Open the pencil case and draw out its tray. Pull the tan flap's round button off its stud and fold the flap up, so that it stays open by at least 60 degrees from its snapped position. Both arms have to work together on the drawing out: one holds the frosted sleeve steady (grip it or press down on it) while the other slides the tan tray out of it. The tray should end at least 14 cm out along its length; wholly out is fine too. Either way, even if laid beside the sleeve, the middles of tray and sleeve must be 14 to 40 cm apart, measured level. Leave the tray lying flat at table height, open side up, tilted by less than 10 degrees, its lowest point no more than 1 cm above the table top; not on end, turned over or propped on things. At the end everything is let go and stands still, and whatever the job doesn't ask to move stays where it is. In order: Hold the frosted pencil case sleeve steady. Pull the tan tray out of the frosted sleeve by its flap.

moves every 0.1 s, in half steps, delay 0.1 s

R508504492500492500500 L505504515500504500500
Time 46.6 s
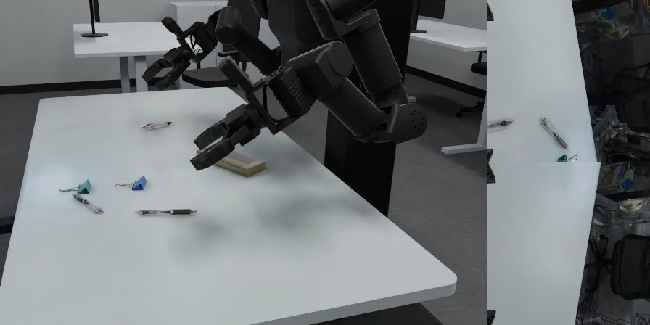C521 R421592650431558457447499585108e541580683 L471592493418557497496499600109e585583535

R517506481502482500500 L507508530498508498500
R531514470504470499500 L513514558499514496500
R541520462505460497500 L518516576499518496500
R549526458505454497500e513452571 L523522587499520496500
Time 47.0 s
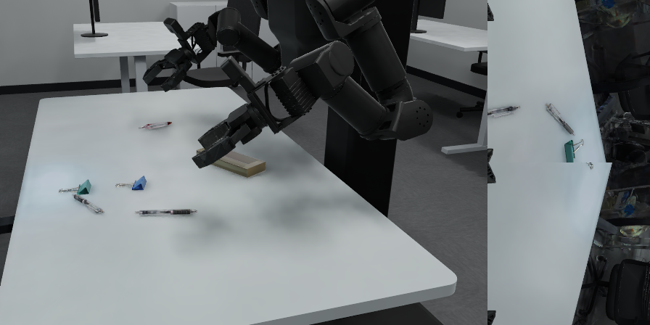C521 R427594643441558445431498572108e543576690 L473594503419558504505500600108e591580536

R551526454507450497500e502450570 L526526592499522494500e566462507
R555528455509450498500 L528526595499522494500e566456497
R552526452507450497500 L528524593497522493500
R552528452507450497500 L529526597497522493500
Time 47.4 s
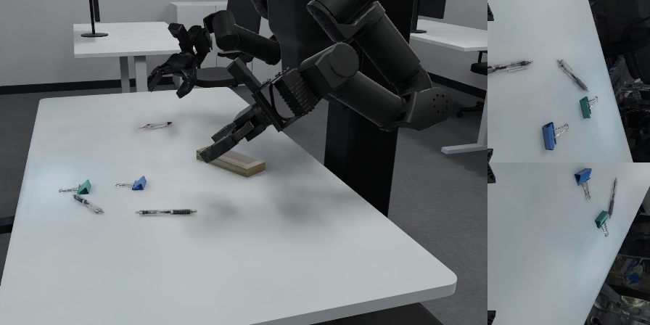C521 R437598633464561429410496542108e541568701 L478598521422561515519501598108e602573537

R552526450507448497500 L527526598497524493500
R553524448507448497500 L527526598499524494500
R550522450506448499500 L527524598499524494500
R548522450504448499500 L527524598499524494500
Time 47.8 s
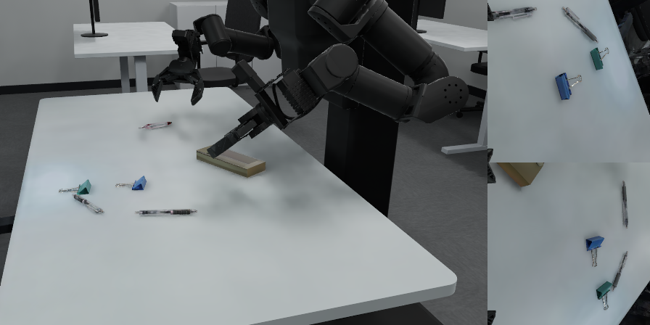C521 R447602624489564424401496511108e533563708 L482602537427564524533502594108e609567536

R548522450504450499500 L527522598499524496500
R548520450506450499500 L527522598499522496500
R551520448506448499500 L528522601499522494500
R547520447506446499500 L526520600501524494500
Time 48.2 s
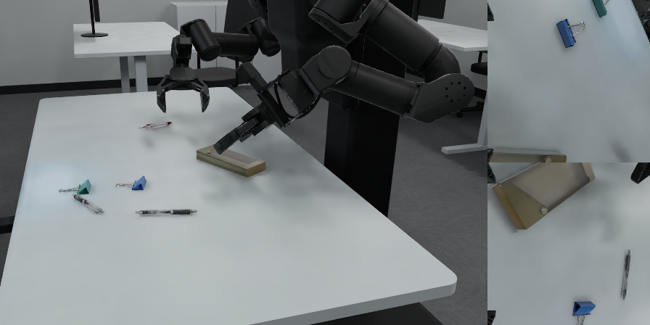C521 R458606614517566427403497475108e518561711 L487607555434567534547502588108e611563529

R547520447504448501500 L525518598501524496500
R542516450504450501500 L524520592499522496500
R542516452504454499500 L523520587499522494500
R530510458502462500500 L517514571499518496500
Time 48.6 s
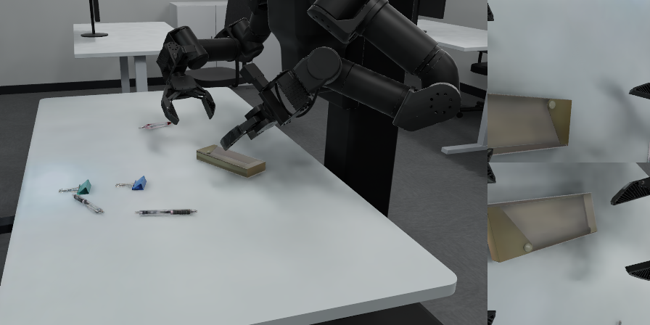C521 R468610604542569441419500442108e502563707 L492611574442570543560500580108e606565522

R524508465502470500500 L511510558498514498500
R514506476502480502500 L509508541500510500500
R510502482500486502500e470496487 L506504528500508500500
R504500493500494500500e480490498 L504504511
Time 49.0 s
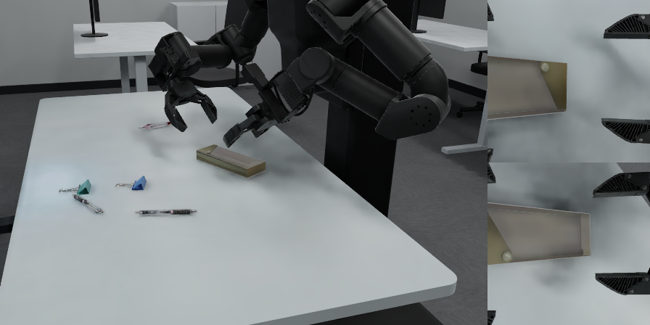C521 R473612598552569451431500427108e494566699 L495613584448571547567500574108e600570520

hold
hold
hold
hold
R506508491505500505460 L495514505
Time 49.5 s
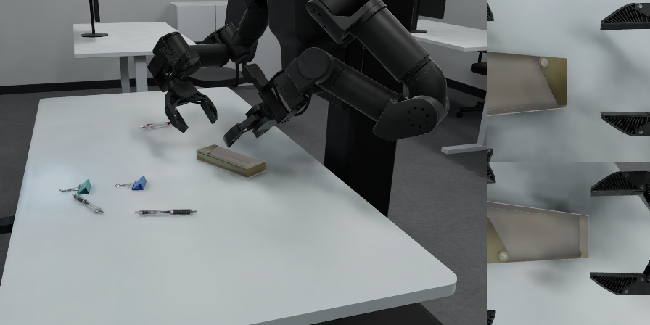C521 R473612598553569452433500426108e492566699 L495614585448571548568500574108e599570519

R515516481510500510460 L488526509
R526518469515498516460 L480540514
R531520464516498520460 L476546517500498500500
R523518472514498520460e479502483 L485548511
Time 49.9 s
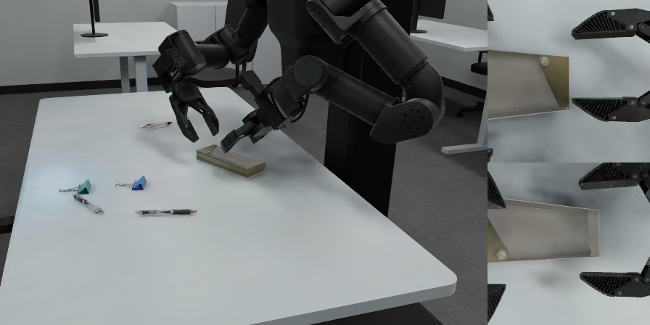C521 R475616594546578458432501427067e491567697 L492620587448571548568500574108e598572521

R516516485513498515460e476496486 L492542506
R503512497511498513473 L498532500
R504508499506498508486 L500522498
R502502498503498505495 L500512498
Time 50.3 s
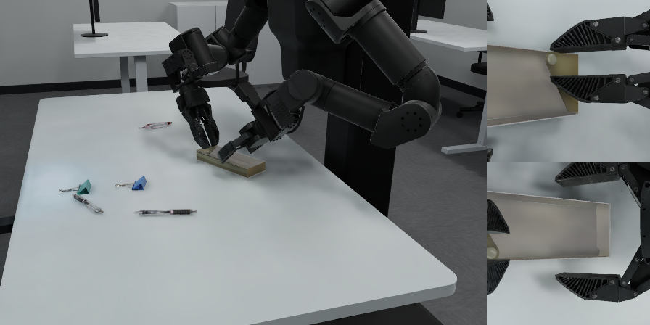C521 R477619592538586466432501427024e488567694 L491627588448571548568500574108e597573523

L500504500e508498510
R501498496 Le506500510
hold
hold
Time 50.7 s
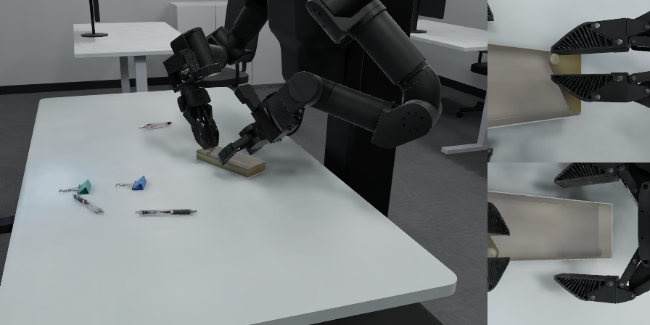C521 R478620592537587467433500426022e487567694 L491628588448571547567500574108e598573524

hold
hold
R498504500 L500500500500498500460
R498508500 L500500500500498500460
R496510499 L500500500500500500462
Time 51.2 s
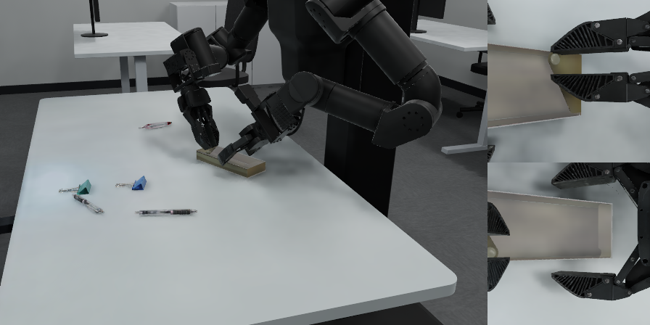C521 R477620592537587467433500426022e487567694 L491628588448571547567500574096e598573524

R498510500 L500500500500500500478
R500510500 L500500500500500500490
R500506500 L500500500500500500490
Re495494503 L500500500500500500490
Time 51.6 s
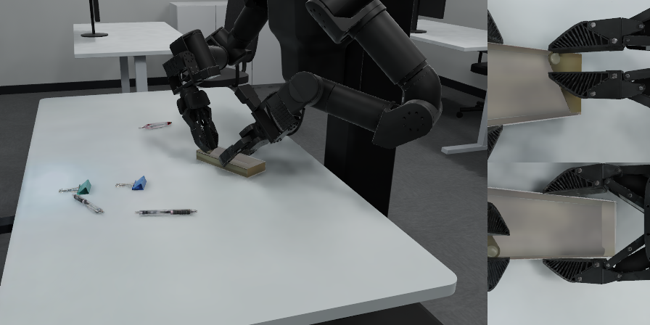C521 R477621592537587467433500426022e487567694 L491628588448571547567500574077e598573524

hold
R500504502
R500504502
R500504502
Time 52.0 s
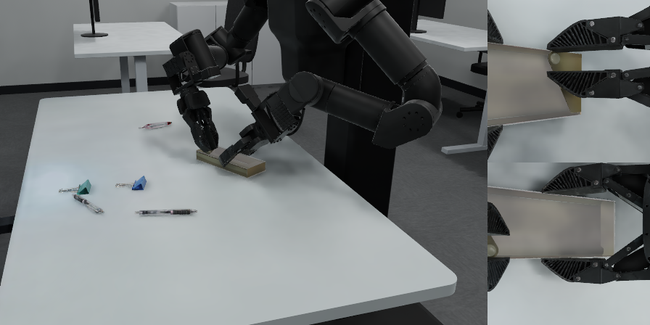C521 R477621591537587467433500426022e487567694 L491628588448571547567500574077e598573524

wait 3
R502502502500502498478
R502502502500502498478
R498502502500502500484
R500502502500500500489
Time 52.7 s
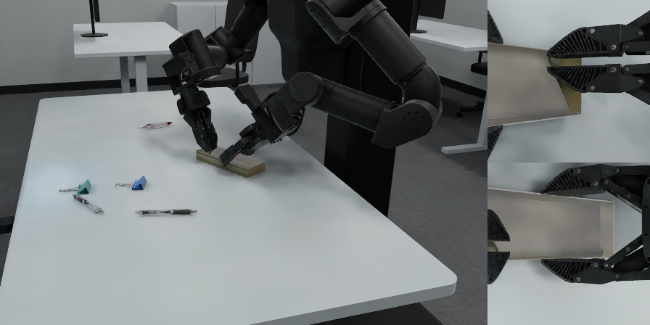C521 R477621591537586466433500426011e487567694 L491628588448571547567500574077e598573524

R500502502500500500489
R500502502500500500489
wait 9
R500498502 L503506497
R500494502 L505510495
R498490502 L508512494
R498484500 L508516492
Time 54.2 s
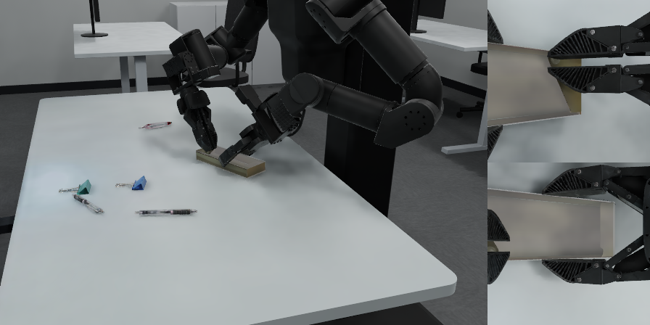C521 R477621592537587467432501426011e487566694 L491628588447570548567500574077e599573524

R498478500 L508516492
R496476501 L508516492
R494474501495500497490 L509518490
R493474503491500494490e491482514 L509520488495498497490
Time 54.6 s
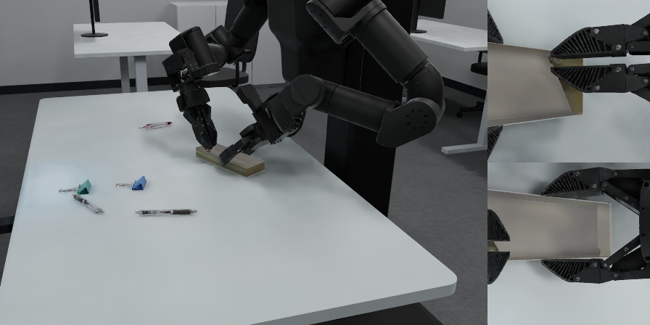C521 R477619593538586467432502427011e487566695 L491627589447569549568500574077e599572524

R491476504483500486490e501480523 L509522488495498495490
R488476506476498478490 L511522486495498495490
R486482507475500474490 L509520488495498495490
R486486509475502474490 L509518488495498495490
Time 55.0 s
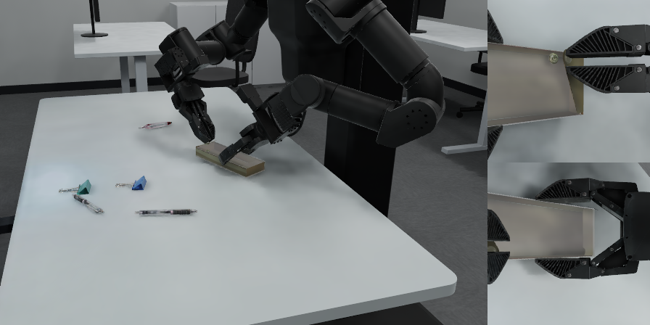C521 R476614594551573455433501426011e488563698 L491627589446569549567500574077e599572524

R484488509475502474490 L509516490497500495490
R486488509473500473490 L506514491
R486490507473500473490 L504512491
R486492507477502474490 L504512493
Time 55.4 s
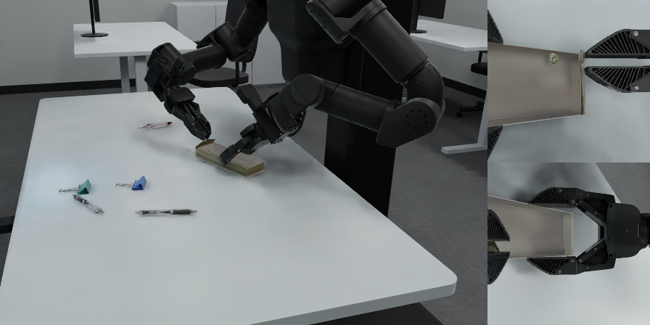C521 R474613595562556445433501426011e490565698 L491627589447569549567500574077e599572524

R489494504485502484490 L504510493
R491496502490502490490 L503510495
R491494502488500489490 L501508494
R489492504486500489490e488500491 L501506494
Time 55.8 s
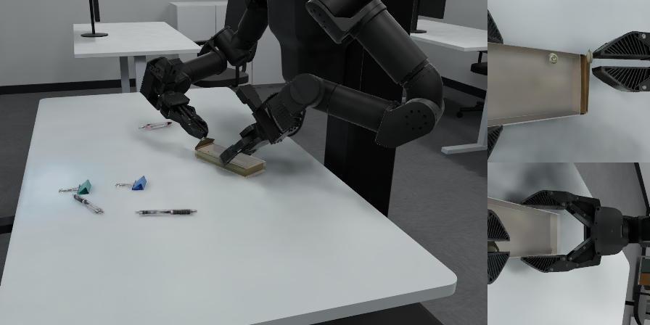C521 R472612597567542439433501426011e491568695 L491628589447570549568500574077e599572524

R488494506488500489490e483496492 L501506494
R490494506492500492490 L501506496
R494496501495500495490 L501506496e504502511
R498496498 L501506496e504502509
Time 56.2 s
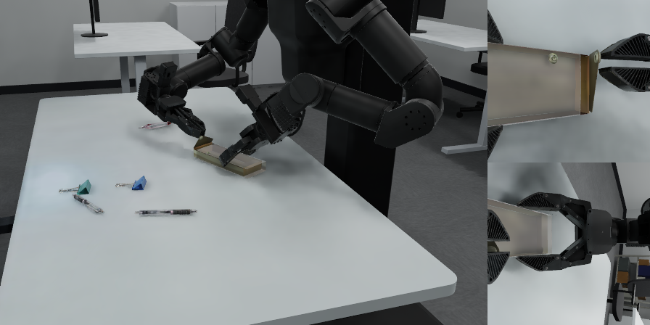C521 R471612598570533436432501426011e489568694 L491628589448570548568500574077e599573524

R499494496 L501504496
R501494496 L501504496
R500494498 L503504497
R500494498 L502504498
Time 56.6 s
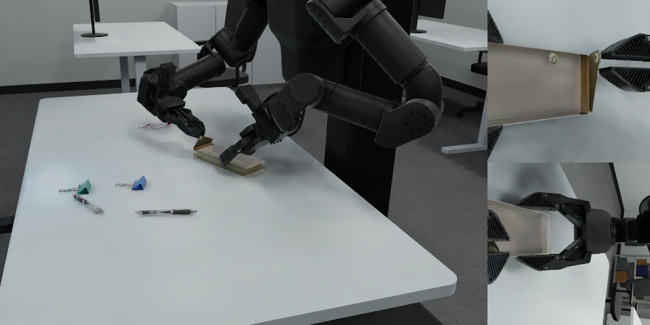C521 R471611598570532436432501426011e489569693 L491628588447570548567500574077e599573525

R500496498 L500504498
R500496498 L500504498
R500496498 L502504498
R500496498 L502504498
L502504498
L502504498
L502504498
L502504498
R485500513 L502504498
R472502524 L502504498
R454506541 L503506497
R443506551e469480501 L503506497
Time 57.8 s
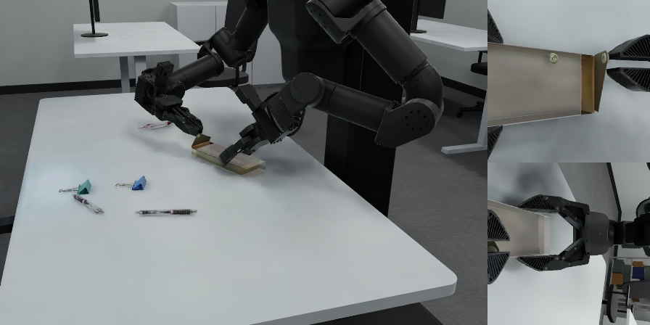C521 R468611601571531437433500426011e488568693 L491627589447570548567500574077e599573525

R446506547e467476503 L502504498
R444508549 L502504498
R443508553 L502504498
R441508550
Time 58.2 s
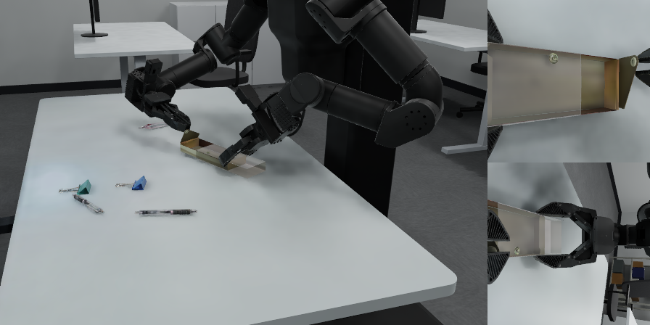C521 R457611611571531437434500425011e481565691 L491628588448570548567500574077e599573525

R444506547e462478487
R452504540e452462493
R458508540505502503490
R466508533505502503490
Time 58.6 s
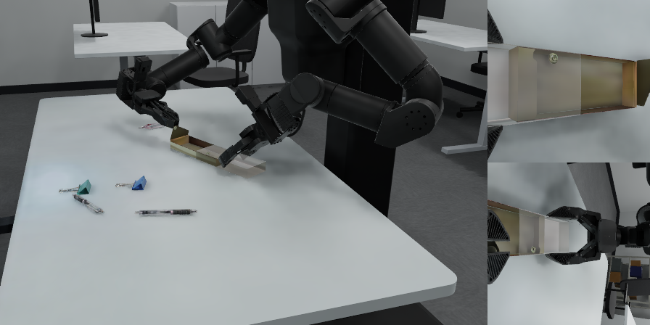C521 R448611618570531436433499426011e475561688 L491628588447570548567500574077e599573525

R473508527
R478508524
R483510521506500499490
R485510519506500499490
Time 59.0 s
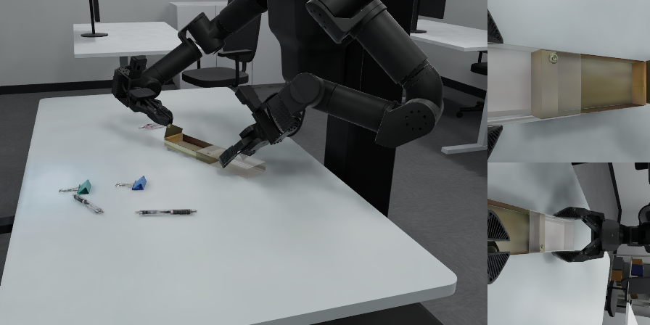C521 R444610621570530435433499426011e469556687 L491628588447571548567500574077e599573525

R488510518506500501490
R490510518
R490508516
R490508516 Le504500511
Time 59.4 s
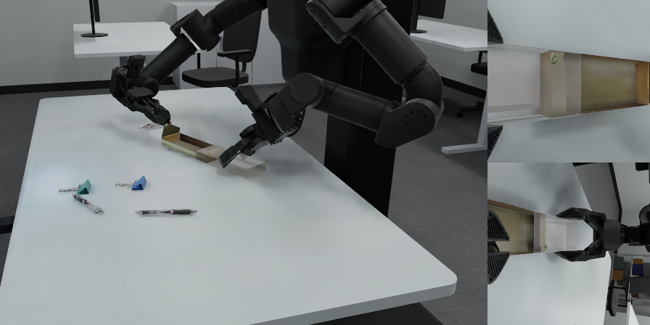C521 R442611623570531435432499426011e465553684 L491628588447571548567500574077e599573525

R493508513 Le504500511
R496510509
R498508508
R498508508
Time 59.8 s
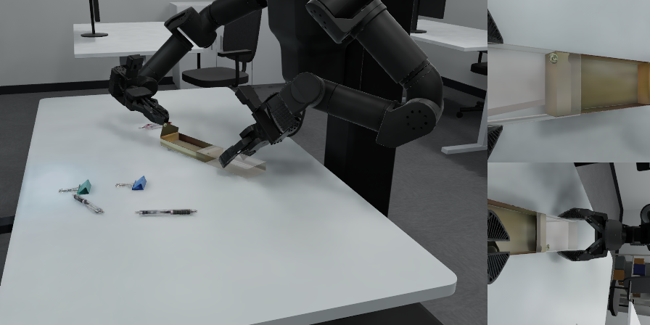C521 R441611624570531436432499426011e463550682 L491628588448571548567500574077e600573526

R498508508
R498508508
R499504506
hold
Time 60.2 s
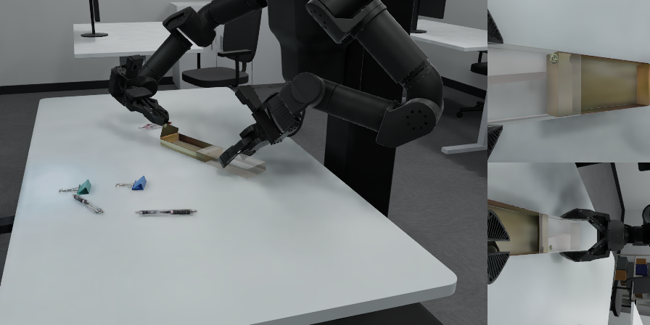C521 R441611625570532436432500426011e462550682 L491628588448571548567500574077e600573526

hold
hold
hold
R500500500500500500533 L500500500500500500532
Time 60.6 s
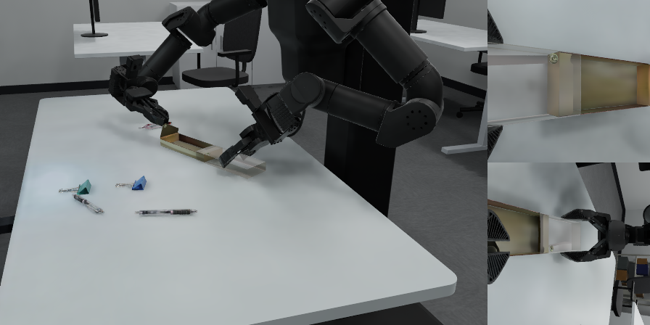C521 R441612625570533436432500426011e462550682 L491628588448571548567500574077e600573526

R500500500500500500533 L500500498500500500532
R495498505503500503527 L500486500500500502526
R488496509505500505511 L498474500502500502511
R480484518508500510500 L507456497
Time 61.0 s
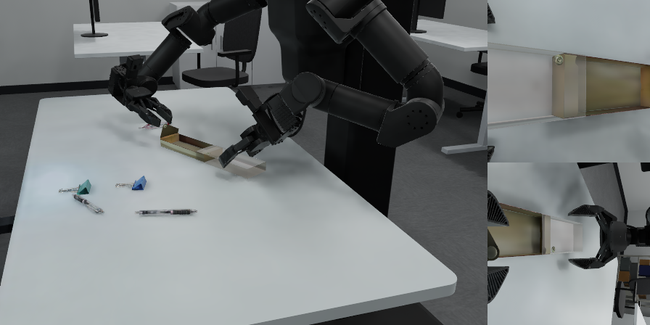C521 R440611626569535437433500426041e461547683 L492628587448571547567500574108e600572526

R477478519510500510500 L508444494
R477474519508502510500 L505444495
R480456518509502512500 L512436491
R479436522515500516500 L520422484
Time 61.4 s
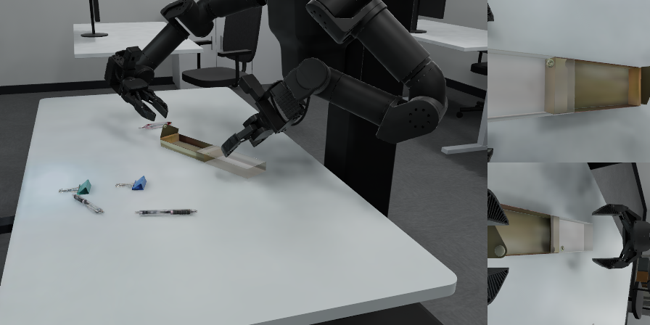C521 R437608629567543439432501426042e461541687 L494619585448572547567500575108e601571524

R480446514508500512500 L512444491
R489474502 L502476500e507496504
L501494504
L499494506
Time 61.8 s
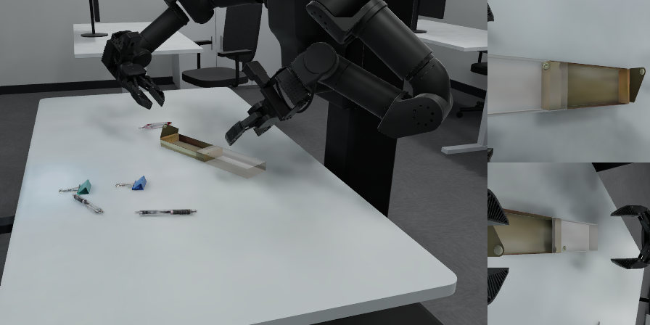C521 R434600632564550442433500426042e461532694 L496612583448572547567500575108e602569522

L497494503
L497494503
L497494503
L498496502
hold
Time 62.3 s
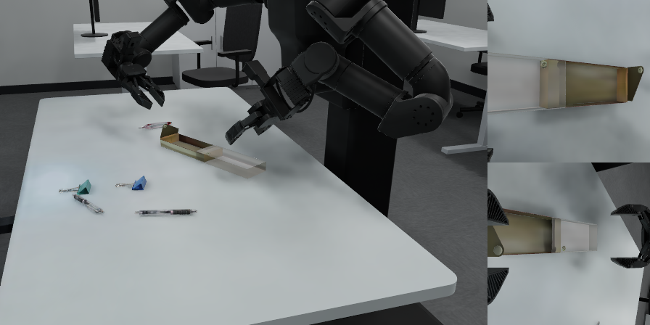C521 R434600631564550442432500426042e461532694 L496611583448571547567500574108e602569523

hold
hold
hold
hold
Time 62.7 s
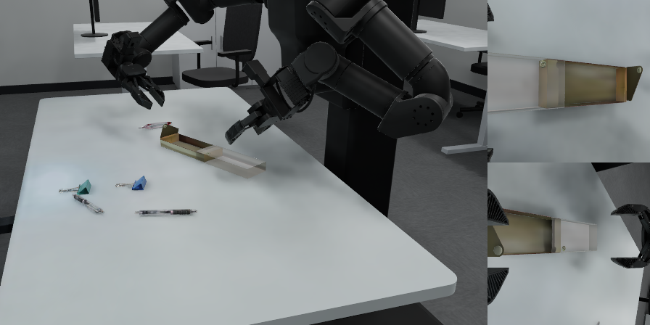C521 R434600631564550442432500426042e461532694 L496611584448571547567500574108e602569523

hold
hold
hold
hold
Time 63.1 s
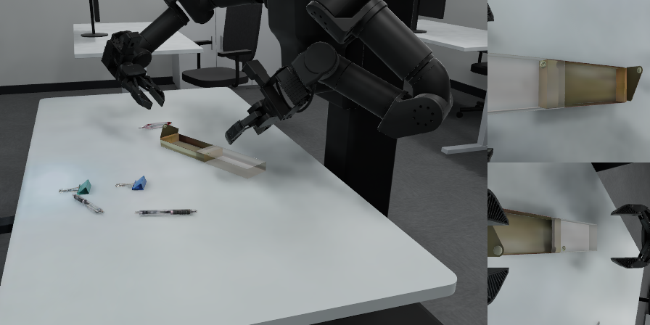C521 R434600631564550442432500426042e461532694 L496611583448571547567500574108e602569523

hold
hold
hold
hold
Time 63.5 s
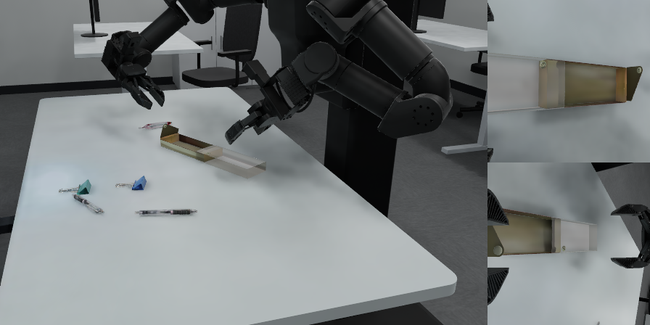C521 R434600631564550442432500426042e461532694 L496611583448571547567500574108e602569523

done
